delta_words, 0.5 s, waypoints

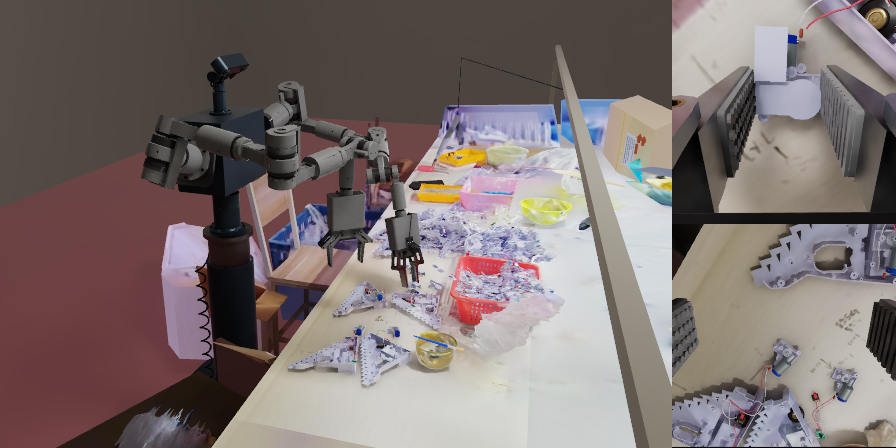R 26 688 1578, -1 100 0, 94 1 35, 78. L 221 803 1709, 15 96 -22, -82 0 -57, 32. Camera 848, 0 34 94, 100 0 0

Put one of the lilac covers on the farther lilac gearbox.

R open 2 L left 2 down 5 near 1 tipaway 0 close 4
